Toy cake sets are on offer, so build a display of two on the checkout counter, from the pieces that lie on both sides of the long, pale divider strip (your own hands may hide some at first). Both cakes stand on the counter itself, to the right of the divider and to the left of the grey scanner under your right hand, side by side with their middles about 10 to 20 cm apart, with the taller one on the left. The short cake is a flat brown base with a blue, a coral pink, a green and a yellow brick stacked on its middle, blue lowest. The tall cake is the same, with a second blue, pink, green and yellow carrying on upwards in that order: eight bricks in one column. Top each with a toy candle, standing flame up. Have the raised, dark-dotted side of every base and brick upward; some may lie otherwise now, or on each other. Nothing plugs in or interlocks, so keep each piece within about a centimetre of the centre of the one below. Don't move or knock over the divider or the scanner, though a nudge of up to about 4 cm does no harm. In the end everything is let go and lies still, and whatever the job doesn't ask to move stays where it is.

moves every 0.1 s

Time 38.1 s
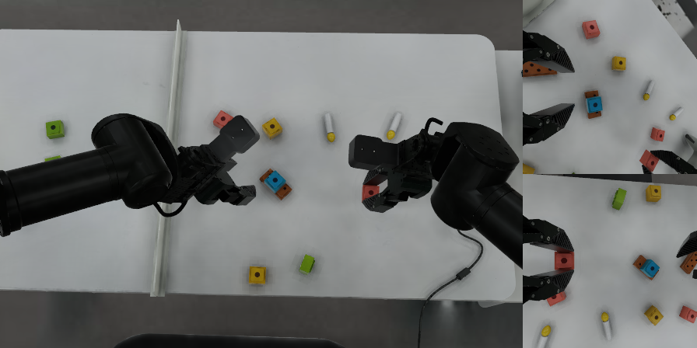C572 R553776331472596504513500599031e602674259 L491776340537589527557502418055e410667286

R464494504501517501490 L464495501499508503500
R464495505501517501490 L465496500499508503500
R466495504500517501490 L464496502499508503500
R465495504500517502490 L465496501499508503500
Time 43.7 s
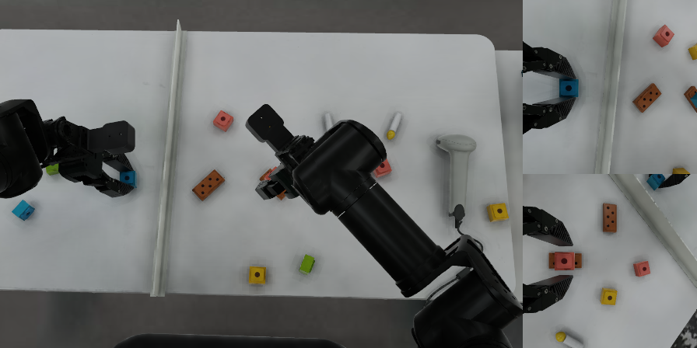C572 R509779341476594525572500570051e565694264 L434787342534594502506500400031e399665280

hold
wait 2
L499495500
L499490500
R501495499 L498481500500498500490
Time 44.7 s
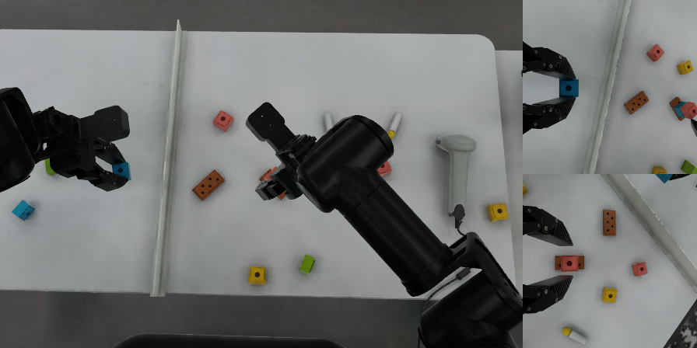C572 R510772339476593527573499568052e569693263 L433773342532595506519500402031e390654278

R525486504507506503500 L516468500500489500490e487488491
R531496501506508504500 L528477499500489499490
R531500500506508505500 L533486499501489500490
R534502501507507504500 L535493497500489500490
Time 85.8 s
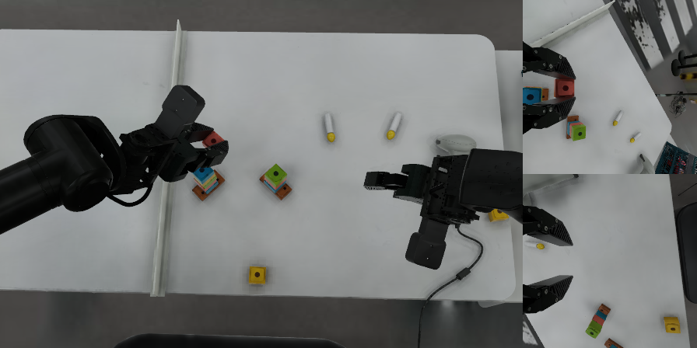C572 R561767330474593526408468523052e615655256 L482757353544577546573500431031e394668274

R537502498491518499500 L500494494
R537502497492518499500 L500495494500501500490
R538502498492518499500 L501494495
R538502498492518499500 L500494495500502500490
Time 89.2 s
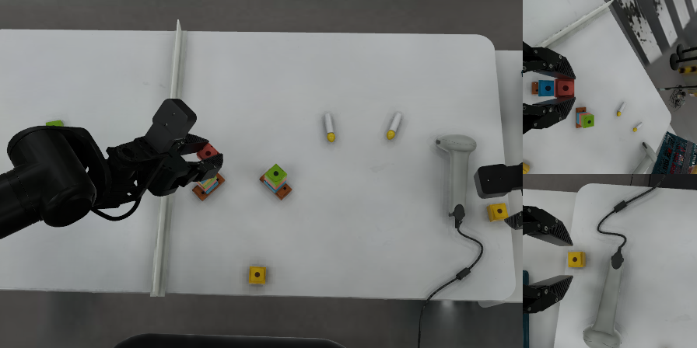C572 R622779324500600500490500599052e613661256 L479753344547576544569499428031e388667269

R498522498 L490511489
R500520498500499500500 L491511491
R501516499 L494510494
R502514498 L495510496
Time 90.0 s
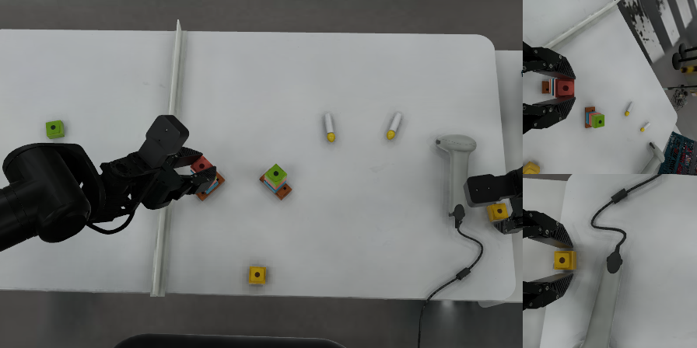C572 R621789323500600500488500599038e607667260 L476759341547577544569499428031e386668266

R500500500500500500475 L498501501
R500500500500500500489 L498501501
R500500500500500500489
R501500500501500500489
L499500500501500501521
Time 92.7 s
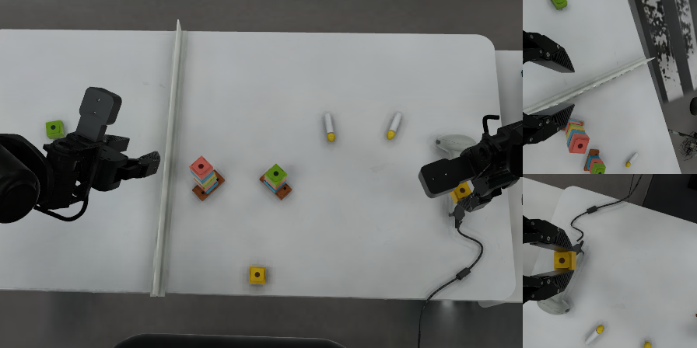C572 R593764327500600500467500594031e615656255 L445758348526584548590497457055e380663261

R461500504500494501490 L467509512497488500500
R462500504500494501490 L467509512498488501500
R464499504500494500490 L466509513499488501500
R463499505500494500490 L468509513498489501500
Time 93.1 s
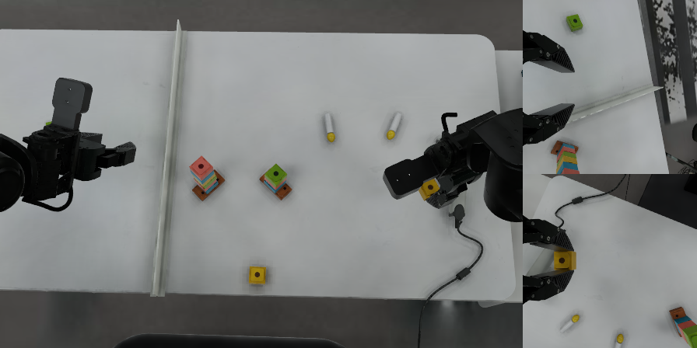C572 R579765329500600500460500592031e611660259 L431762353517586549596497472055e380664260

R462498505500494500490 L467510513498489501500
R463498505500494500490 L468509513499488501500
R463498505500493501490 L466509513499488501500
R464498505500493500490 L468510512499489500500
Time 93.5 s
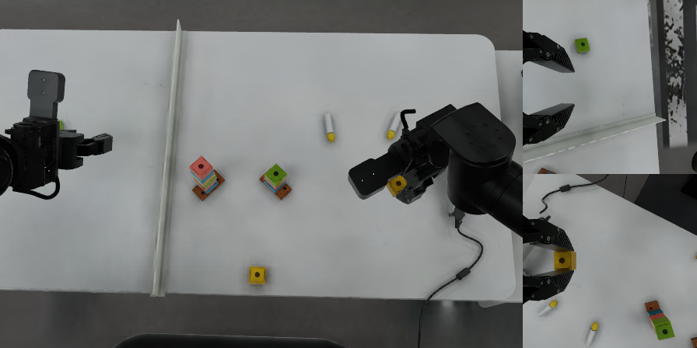C572 R564765331500600500452500588031e606663264 L418766358508587549599498488055e381665262

R464498505500494500490 L467509513500488501500
R463499505501494500490e482511511 L468509513500488501500
R465499505501494500490e482512511 L469510512500488500500
R463500503500495501490 L473508510500490500500
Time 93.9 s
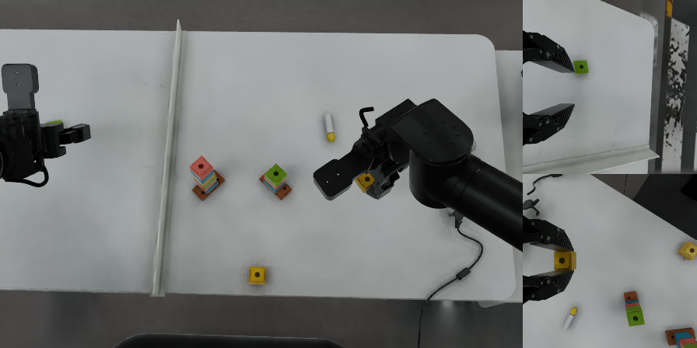C572 R550764333500600500445500583031e599666269 L405770364499587550600499505055e384667263

R464499504500495500490 L479506508500492501500
R464498505500494500490 L486504507500494500500e507508503
R464498506500494500490 L489503506500496500500e506507502
R465498506500494500490 L490503504500496500500
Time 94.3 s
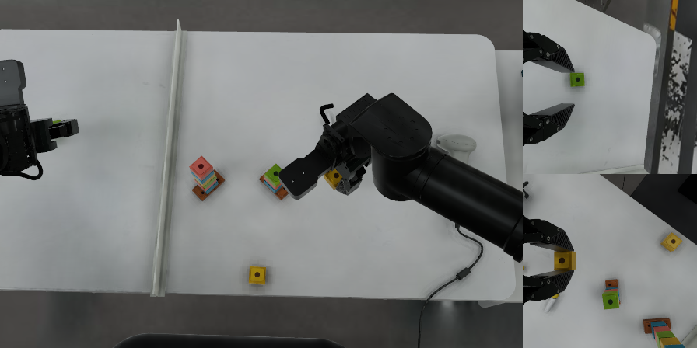C572 R536765335500600500439500579031e591669274 L398772366494587549599500512055e386669264

R467498505500494500490 L492503504500497500500
R480498504500496500490 L496502503
R483499503500497500490 L497500503500498499500
R483499503500497499490 L497499504
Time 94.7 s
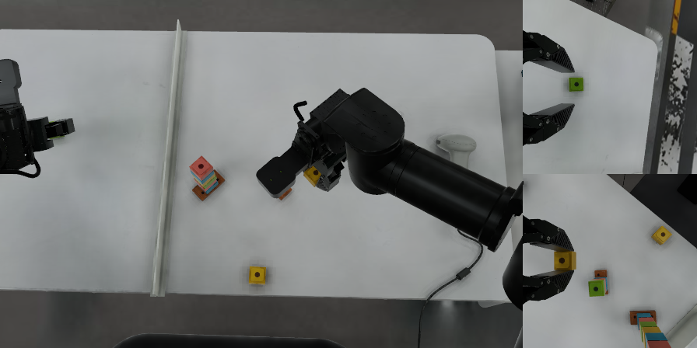C572 R527765336500600500435500576031e585670278 L396773367492587549599500515055e387670265

R480498503500496500490 L497500504501498500500
R485498503 L499500503
R492498503
R492498502501498500490 L499500501
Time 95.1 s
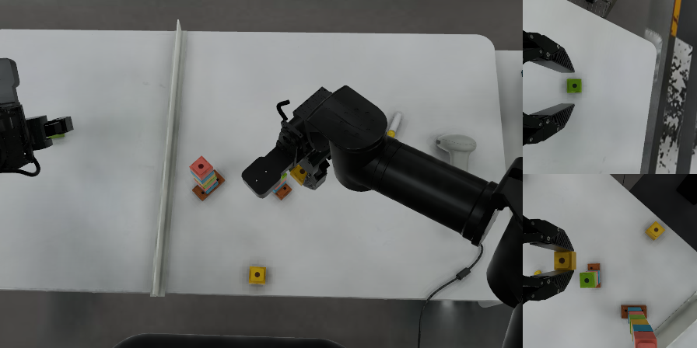C572 R522765337499600500433500574031e580671280 L395773367492587549599500517055e387670265

R493498502 L498500502
R491498502 L498500502500499500500
R491498503500498500490 L499500502
R492498503 L500500502500499499500
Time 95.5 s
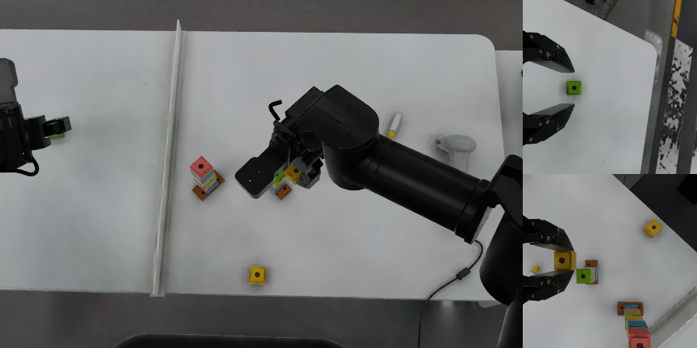C572 R519765337499600500431499573031e578671281 L394773367491587549598501517055e387670266

R493498502 L500500502
R495499501 L501499502
R498499501 L502499502
R500498501 L502499502
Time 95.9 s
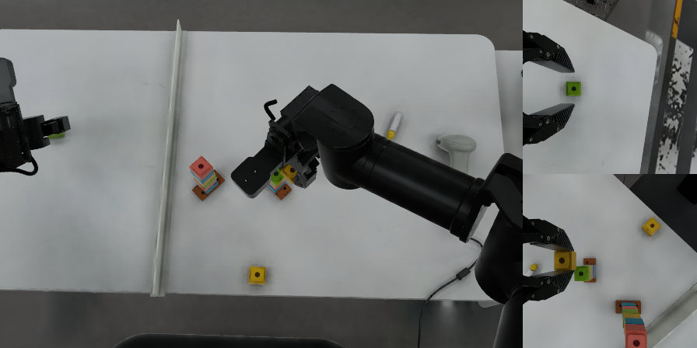C572 R517765337499600500431499572031e577671281 L394773368491587549598500518055e387670266

R499498501 L502499502
R499498501
R500498501
hold
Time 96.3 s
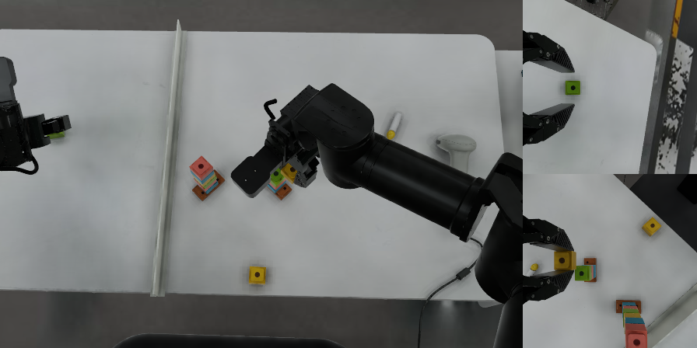C572 R517764337499600500431500572031e577671281 L394773368491587549598500518055e388671266

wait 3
R495502501 L500505501
R491504502 L499509502
R487506503 L498516504
R486508504 L497521505
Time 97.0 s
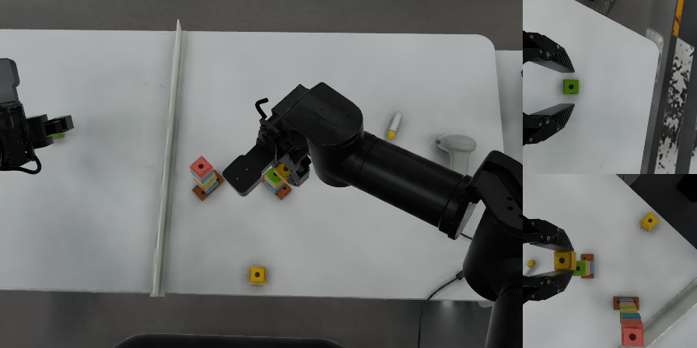C572 R513766338500600500431500572031e573671282 L394778370492587549598499518055e391672268

R488509503 L497522504
R491510502 L496519504
R495510501 L496515503
R497510499 L497512503
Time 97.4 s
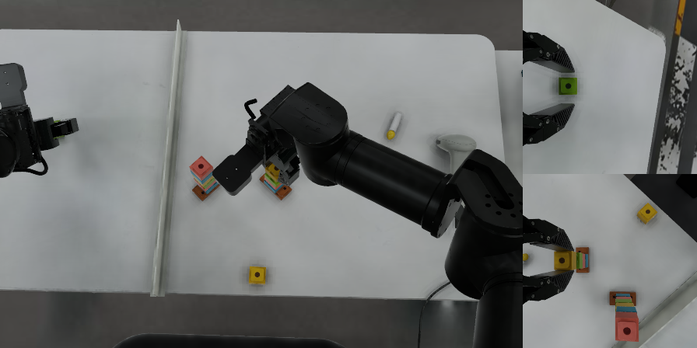C572 R510769340499600500431499572031e568673283 L394785371492587549598499518055e397676272

R499509499 L497509502
R499507499 L497507501
R500504499 L497503501500499501463
R500503499 L498501500500499501463
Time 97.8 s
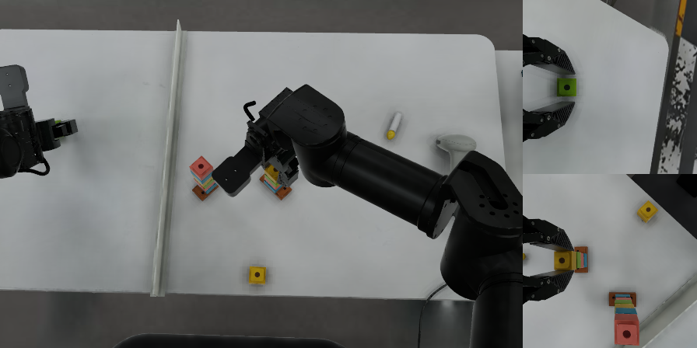C572 R510771340500600500431500572031e567673283 L393787372491587549598500519039e400677273

R500502500 L499500500500500501471
R500502499 L499500500500500501488
L499500500500500501488
L500500500500500500488
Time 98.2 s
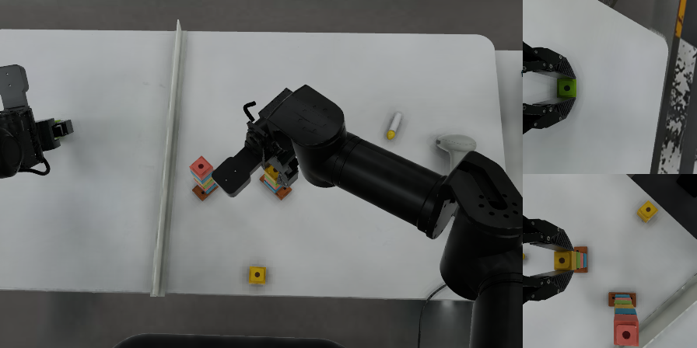C572 R510771339500600500431500572031e567673283 L393787372491587549598500519031e400677273

R500501500500499500522
R500501500500499499522
R501500501500500499518
R500499500500500500507
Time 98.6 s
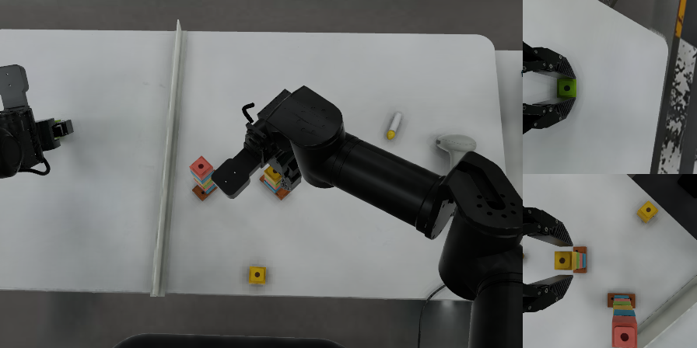C572 R509771339500600500430500572050e567673283 L393787372491587549598500519031e400677273

hold
hold
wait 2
L502495499
L503490498
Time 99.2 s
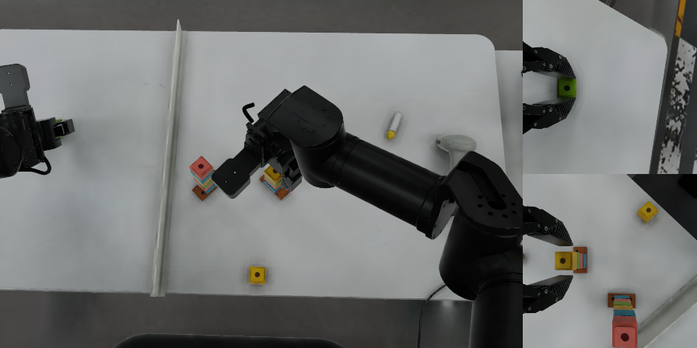C572 R510771339500600500430500572051e567673283 L394786372491587549598500519031e399676273

R500495500 L507485495500502500490
R500490500 L513482492500503500490
R499481501502498501500 L521481489499507500490
R499475501504495501500 L525481488498510500490
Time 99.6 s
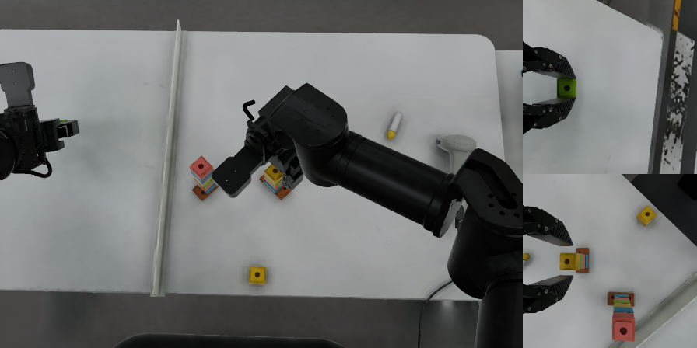C572 R510766339500600501429499570051e570672283 L400778368494587548599500511031e391673268

R506483509508490501500 L526482488498511500490
R512493515511486501500 L526482489498512500490
R519502516511485499500 L526483488498512500490
R519505516512484499500 L526483488499511500490
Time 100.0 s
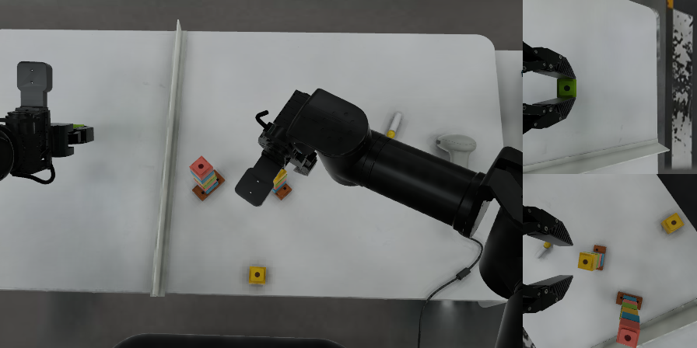C572 R515763345498598517416489554051e578668282 L411772363502589546600500495031e387669266

R519507517512484499500 L527484488499511500490e493497492
R520509516511485498500 L527485488499511501490e495498494
R519508516511486497487 L528485489500511500490
R520509516512486496487 L527486488500512500490
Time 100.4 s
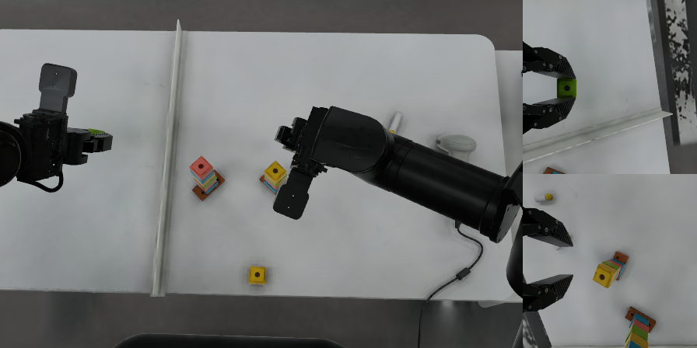C572 R523766353496594534406485532046e585666280 L423766357510589544598500478031e384667264

R520509516512485496490 L527486487500512500490
R519510515511485496500 L527486487500511500490
R519509515511487495500 L527487488500511500490
R519509514511488494500 L528487488500511500490
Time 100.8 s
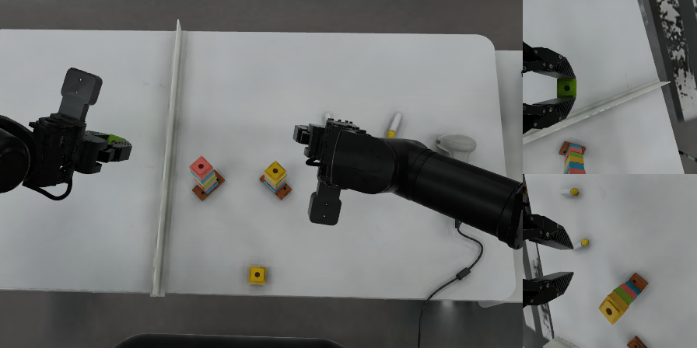C572 R531769360494587549401488509039e588665279 L435760352517589542593500463031e383665264

R514508510509491495500 L528487488500511499490
R512507508506494497500 L527487488501512499490
R508506506505494498500 L526487488501512500490
R509506506505495497500 L528488487501511500490
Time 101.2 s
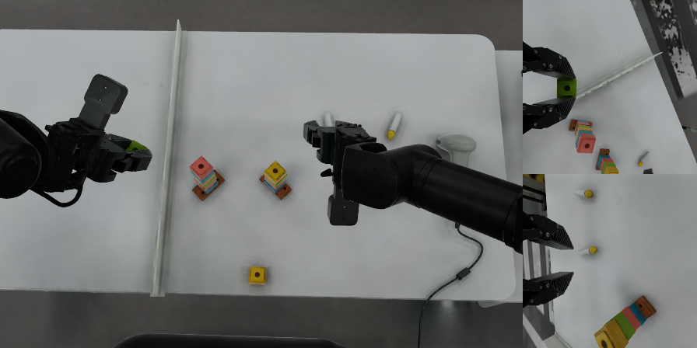C572 R535771364493582557400493498039e590665278 L446755346525589539585499448031e382664264

R508506504504496497500 L529488488502511500490
R506506503503496497500 L528489487501511499490
R503505501502497499500 L518493492501507499490
R502504501502498499500e501505496 L513494495501505500490e502504500
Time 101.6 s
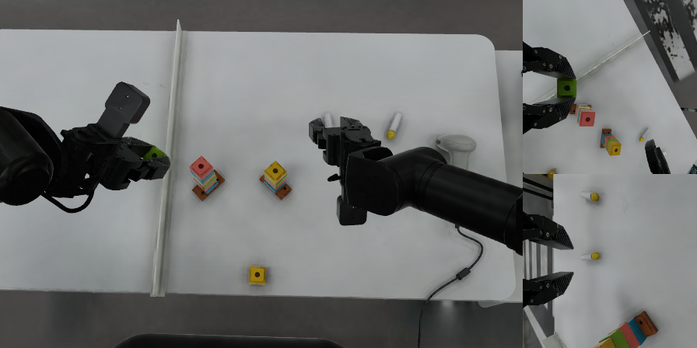C572 R537772366493579561400496493039e590666277 L455752342530588537578499438031e383663265

R502504500502498499500 L514494493501506500490e503505500
R503504499501498499500 L516493494501506499490
R503503500 L512495495501504500490
R502503500501499499500 L508497497500503500490
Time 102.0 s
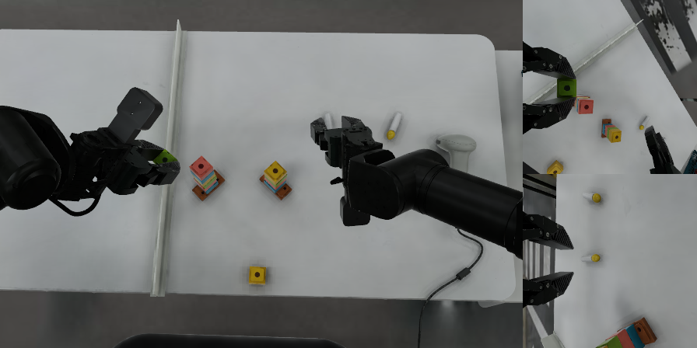C572 R538772367493578562400498491039e590667276 L461750339534587536574500432031e383664265

R502502500 L506497498500503500490
R501503499501499500500 L505497498
R501503500501498499500 L507498497501502500490
R502504499 L507498497501503500490
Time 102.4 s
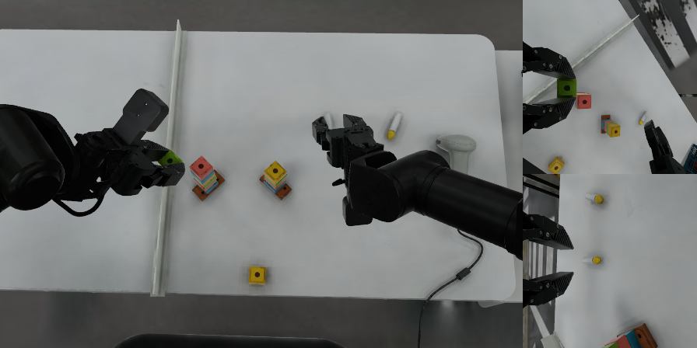C572 R539773368493577563401499489039e590667276 L463748339535587535571500430031e384664266

R501503500500499499500 L507498497
R500502500 L505498498500502500490
R499502499 L502499499
R498502498
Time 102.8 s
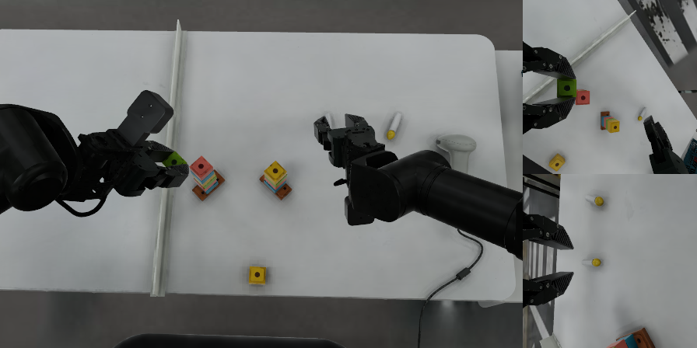C572 R540773368493577564401500489039e590667276 L465748338536587535570500428031e384664266

R498502498
R498502498
R498501499
hold
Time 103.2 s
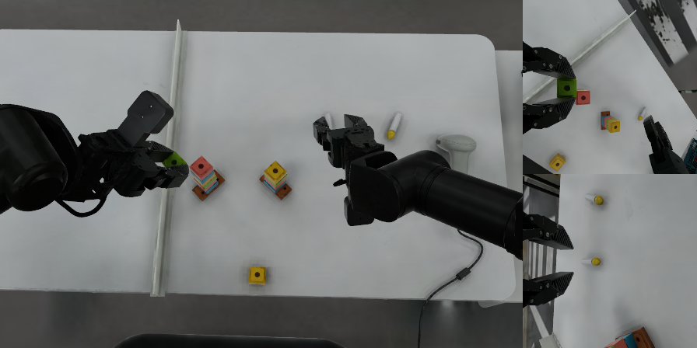C572 R540773368493577564401500489039e589668276 L465748338536587535570500428031e384665266

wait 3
R499505501 L506501501
R499509503 L511503503
R499515506501499500500 L517505505
R499519509 L518508505
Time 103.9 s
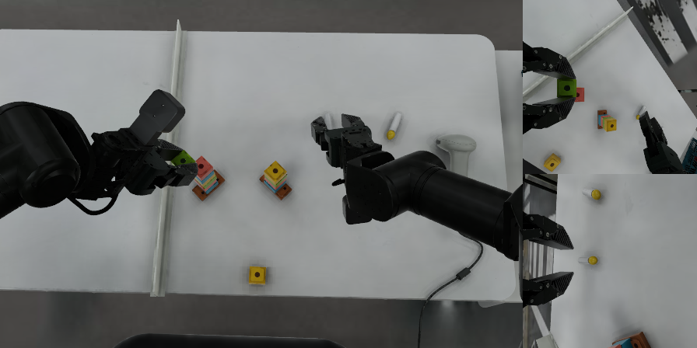C572 R539778370492576564401500487039e586670277 L469749339536587535569500428031e387667269

R499521507 L517509504
R499518507 L513510503
R500514507 L509510503
R501512506 L507510502
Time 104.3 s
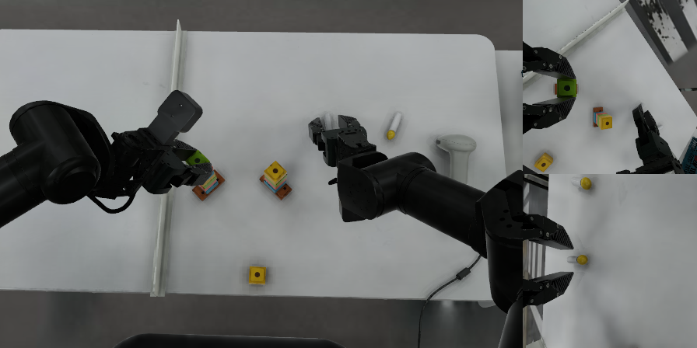C572 R538784372492577564401500487039e579674278 L475753340536587535569500428031e392669271

R500508504 L503508501
R500506503 L501507500
R501503502500501500467 L501504501
R501501501500501500467 L501502500
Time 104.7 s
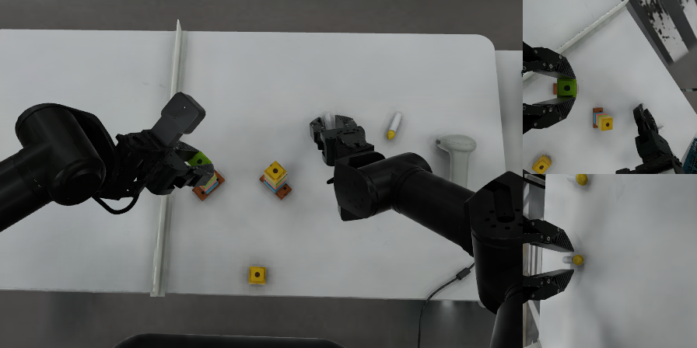C572 R538787373492577564401500487022e576676278 L475755341536587535569500428031e393670272

R501500500500500501476
R500499500500500501492
R501499501500501500494
R501500501500501500494
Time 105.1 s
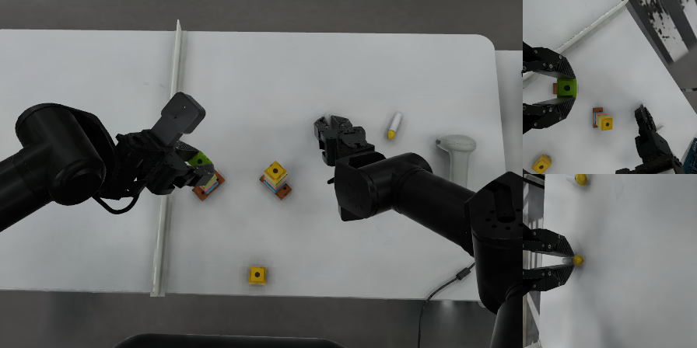C572 R538787373492577564401500488013e576676278 L475755341536587535570500428031e393670272

R500500501500500500494
R500500500 L500501500500500500521
L501501499500500500521
L501500499500500500518
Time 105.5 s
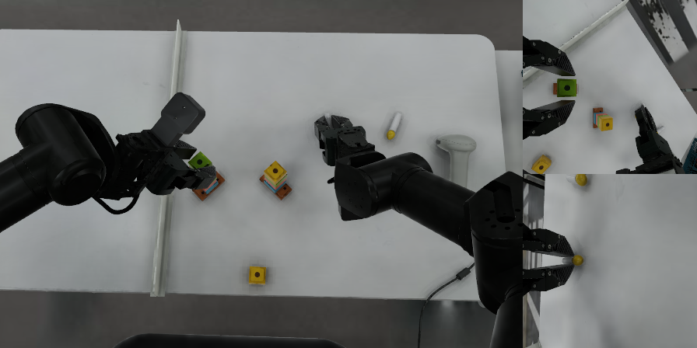C572 R538787373492577564401500488013e576676278 L475755341536587535570500428046e393670272

L501500500500500500508
hold
hold
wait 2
R500495499
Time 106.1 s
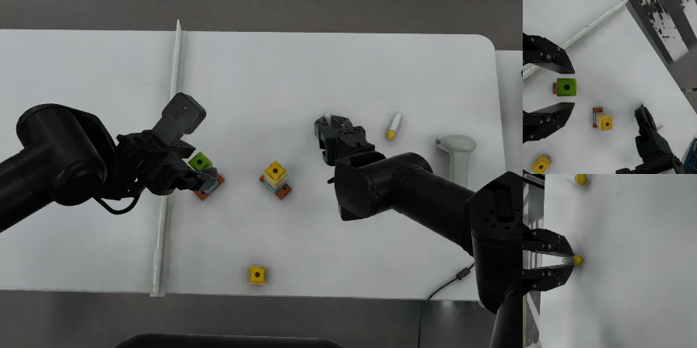C572 R538787373492577564401500487013e577675278 L475755340536587535570500428051e393670272

R500491498
R499483496500500501490 L498495499
R497478493500500503490 L497490498
R493475488497497509490 L495481497501501500500
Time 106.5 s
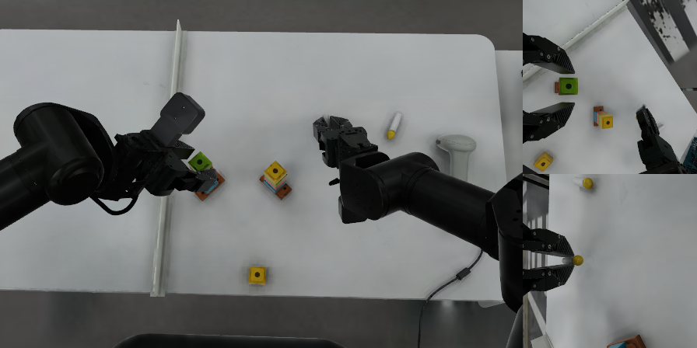C572 R536780370487577562401495486013e584672277 L475753339536587534569500428051e392669271

R491474485495496515490 L494475496501503499500
R492473485494496516490 L498481489501507499505
R490475483493495515490 L504490482500511499505
R488476483493495515490 L510505475499513499500
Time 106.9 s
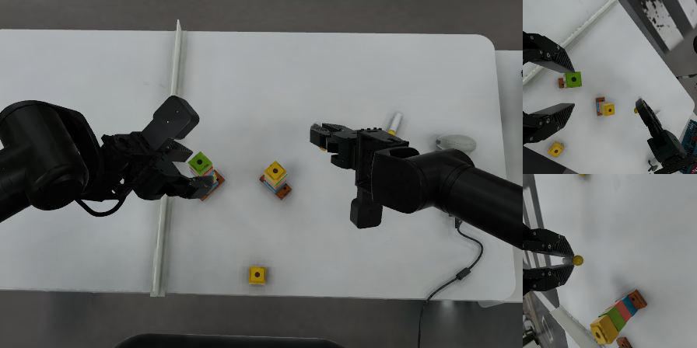C572 R531771362465577553406471480013e595665274 L475747334541586530560499420054e388666270

R489476483493496515490 L512514475500513499500
R489478481493496515490 L514518472500512498500
R488479481493496515490 L514519470500512498500e498509490
R488481480492495514490 L513519470500512498500
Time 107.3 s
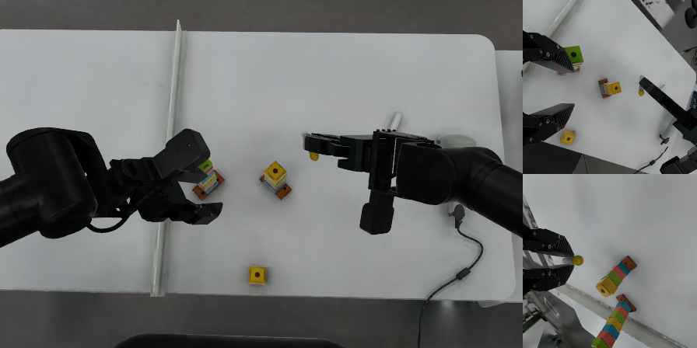C572 R524762353444572542417448479013e601662271 L481753324548585523545499411055e387668267

R487480480491495514490 L515518470499512497500
R490482484492496512490 L514517470500512498500
R492486487493496510490 L514517470500512498500
R497493494480514512490e499508496 L515516469500512497500
